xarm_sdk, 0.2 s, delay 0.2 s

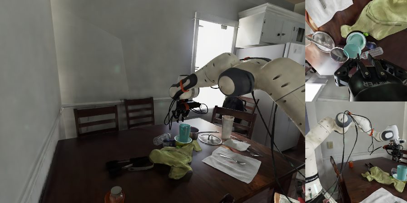R 674 -411 216, 11 -18 -98, 55 83 -9, 38. Camera 200 552 586, 59 -78 -21, -79 -61 3
arm.set_servo_cartesian([674.4, -410.7, 216.1, -174.6, 10.8, 147.2])
arm.set_gripper_position(365)

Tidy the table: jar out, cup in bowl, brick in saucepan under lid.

arm.set_servo_cartesian([673.3, -421.6, 178.3, -176.1, 9.5, 146.4])
arm.set_gripper_position(368)
